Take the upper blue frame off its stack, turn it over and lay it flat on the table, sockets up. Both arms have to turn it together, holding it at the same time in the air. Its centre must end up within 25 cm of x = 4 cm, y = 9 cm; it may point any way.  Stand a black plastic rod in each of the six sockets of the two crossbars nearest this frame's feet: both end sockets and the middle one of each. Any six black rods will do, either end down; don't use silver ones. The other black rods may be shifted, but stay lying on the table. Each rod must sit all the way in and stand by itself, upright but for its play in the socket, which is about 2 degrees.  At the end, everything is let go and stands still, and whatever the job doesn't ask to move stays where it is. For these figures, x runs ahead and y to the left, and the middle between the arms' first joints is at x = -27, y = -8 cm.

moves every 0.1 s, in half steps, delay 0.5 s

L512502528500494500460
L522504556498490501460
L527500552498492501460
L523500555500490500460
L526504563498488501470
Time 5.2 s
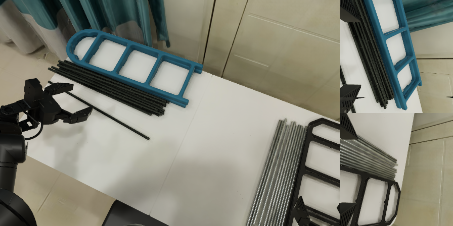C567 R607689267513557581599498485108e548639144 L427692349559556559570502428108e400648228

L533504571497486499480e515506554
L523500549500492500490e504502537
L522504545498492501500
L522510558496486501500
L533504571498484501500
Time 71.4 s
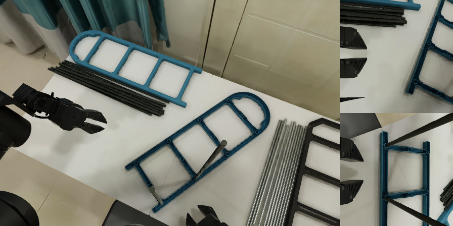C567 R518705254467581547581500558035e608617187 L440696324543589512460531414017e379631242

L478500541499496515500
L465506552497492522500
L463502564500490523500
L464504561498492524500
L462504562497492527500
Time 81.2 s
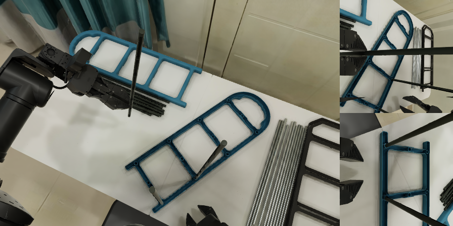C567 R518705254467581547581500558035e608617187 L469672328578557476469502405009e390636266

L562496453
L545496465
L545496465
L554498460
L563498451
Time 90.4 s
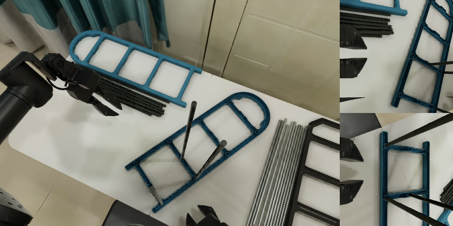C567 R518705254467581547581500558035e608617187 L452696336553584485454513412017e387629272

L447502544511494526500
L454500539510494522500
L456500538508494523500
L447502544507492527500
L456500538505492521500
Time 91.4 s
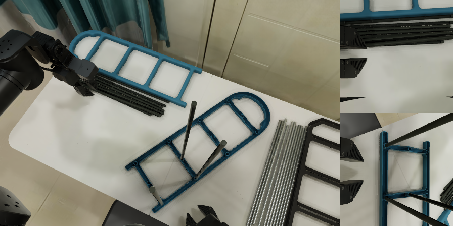C567 R518705254467581547581500558035e608617187 L427698357515599506454512412017e386622278

L463506534503492520500
L461508535503494520500
L449514541503494528500
L461512533503494522500
L469518528503496516500
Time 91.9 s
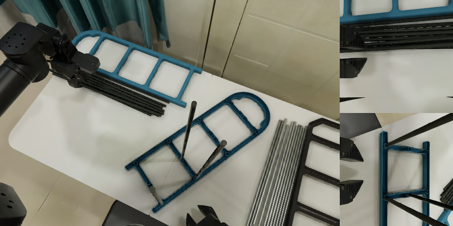C567 R518705254467581547581500558035e608617187 L414699366492599510458506409017e390622284

L469522528505498515500
L476524521503500514500
L479520518502498512500
L484514514503498508500
L492514507
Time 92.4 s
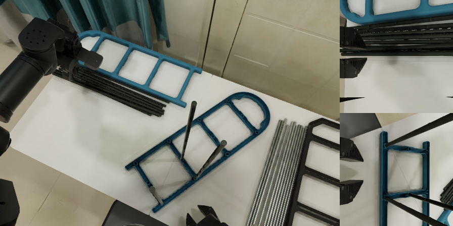C567 R518705254467581547581500558035e608617187 L404702375472595513462501408017e398622290

L492514503
L498514501
L498514501
L499514503
L496514501
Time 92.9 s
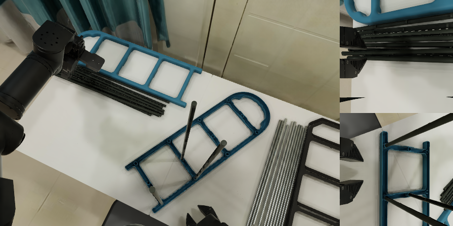C567 R518705254467581547581500558035e608617187 L399707380463591516463500407017e404623293

L498510501
L498504501
hold
hold
hold
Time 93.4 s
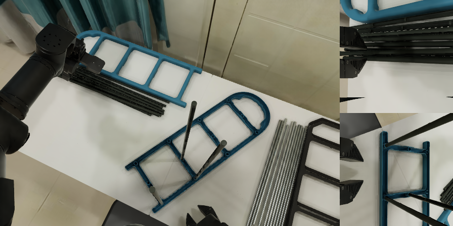C567 R518705254467581547581500558035e608617187 L398711380462591516463501407017e406624294

hold
L502502506
L503504509
L504510505
L501512502
L499512498
L500510500
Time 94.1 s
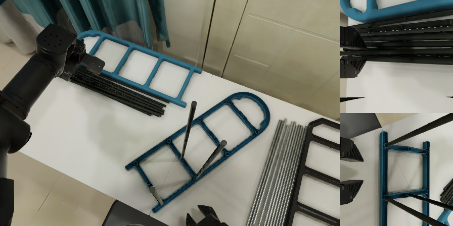C567 R518705254467581547581500558035e608617187 L398712381462591516463500407017e408624295

L498510501
L500510500
L500508500
L500506500
hold
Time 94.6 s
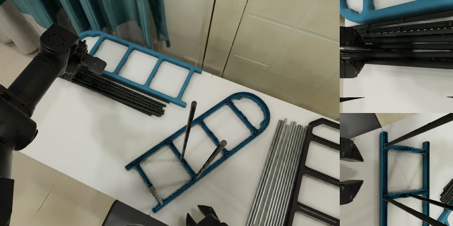C567 R518705254467581547581500558035e608617187 L398714382462591516463500407017e410624296

hold
hold
L499502498500502500484
L499500498500502500484
L499502496498500501489
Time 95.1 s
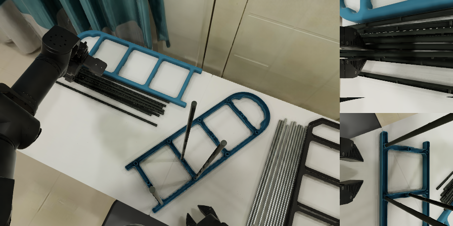C567 R518705254467581547581500558035e608617187 L398716382462591516463501407017e412624297

L497502497498500501492
L497500497498500501492
L499500496500500500492
hold
L497502497
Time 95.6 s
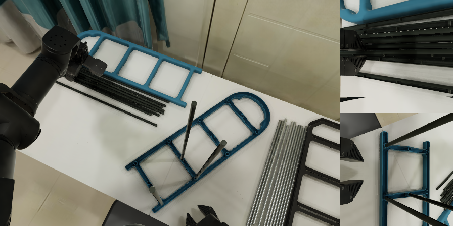C567 R518705254467581547581500558035e608617187 L398716382462591516462501408010e412624297

L497502497
L497500497
hold
hold
L497500497
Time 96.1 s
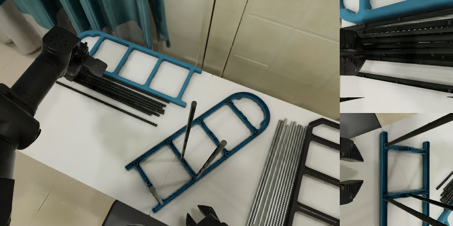C567 R518705254467581547581500558035e608617187 L399716382462591516462501408009e412624297

L497500497
hold
L504474492499498496492
L511448488497498491492
L535430473499494479492
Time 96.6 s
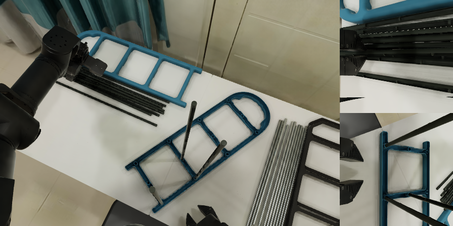C567 R518705254467581547581500558035e608617187 L399716382462591516462501408009e412624297

L560430452498490471492
L561444449501490472492
L553458456502490474492
L546466461500490477492
L544466462503488478492
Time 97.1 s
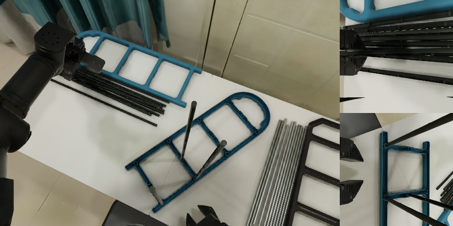C567 R518705254467581547581500558035e608617187 L400710379467594513464500407009e406623294

L545464459504486475492
L536472462504490480492
L534472463505488479492
L543470458506486475492
L534474463505490479492
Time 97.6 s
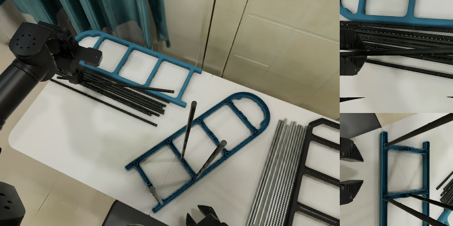C567 R518705254467581547581500558035e608617187 L414698367489599510476508403010e392624283

L535476460505490477492
L539472453505488473492e482516443
L534476457505490477492e485516446
L531478455504492480492
L537476449504494475492
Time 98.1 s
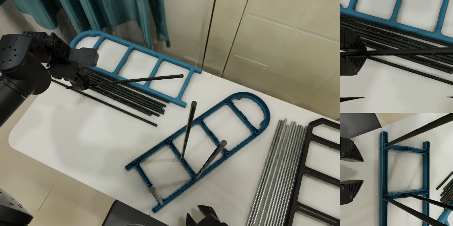C567 R518705254467581547581500558035e608617187 L424690357509599514489514402010e384625272

L536474445504494475492
L534476444504496475492
L535476443502500474492
L535478441502500474492
L523484462501500485492
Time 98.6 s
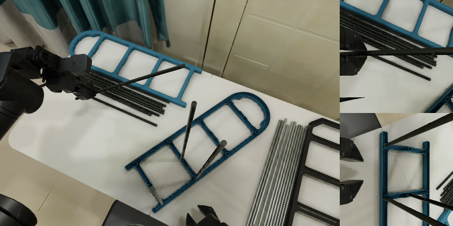C567 R518705254467581547581500558035e608617187 L433685347525595517500518402010e381629260

L522486461499504485492
L531482449499508479492
L535484437496508476492
L519490462497504486492
L519488464497506486492
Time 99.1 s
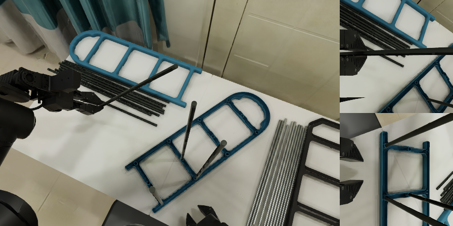C567 R518705254467581547581500558035e608617187 L443679331547586519506519402010e384637241

L531484449495512479492
L532488445493512479492
L530490447491510480492
L537490443490512476492e502496474
L532492451491510480492e495490480
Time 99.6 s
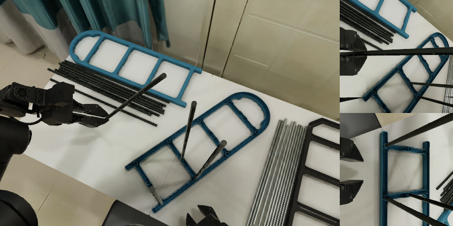C567 R518705254467581547581500558035e608617187 L449676320560579515504516401010e387639232

L529498450491510480492
L535494443490510476492
L533498448488508479492
L533500448490504478492
L537500443491500474492e505488458
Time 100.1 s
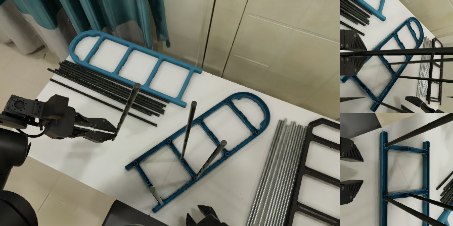C567 R518705254467581547581500558035e608617187 L459672305576565501495509401010e390640224

L535502443490500476492e497482461
L536508445494502489492
L546506448
L537500460
L533504467e486480484
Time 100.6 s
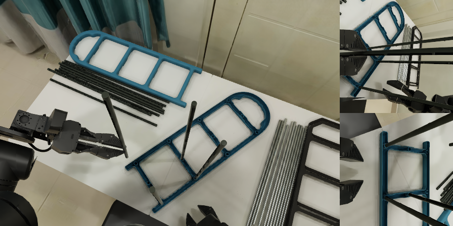C567 R518705254467581547581500558035e608617187 L467670292588548492489503401010e393641217

L530510471e481478488
L522510471
L512514485
L507520495
L504524499e488494508
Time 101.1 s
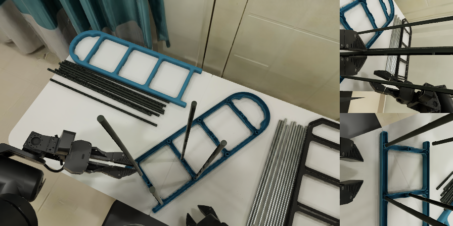C567 R518705254467581547581500558035e608617187 L476671281591541490489500401010e393637208

L503520503e485494512
L500518500
L502516499
L503512501
L503512503
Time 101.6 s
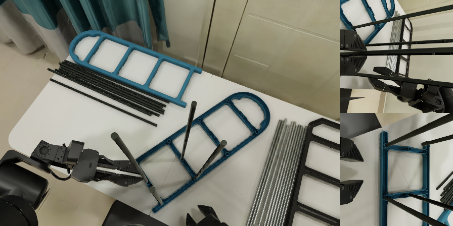C567 R518705254467581547581500558035e608617187 L479674276591541489488500401010e392635207

L501514504
L501510504e493498509
L501504504e492496507
hold
hold
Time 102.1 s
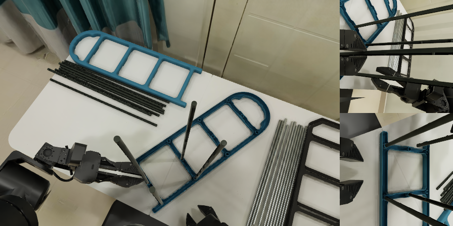C567 R518705254467581547581500558035e608617187 L480679276591541489488500401010e390635209

hold
L501506502
L501512502
L501510502
L501508502
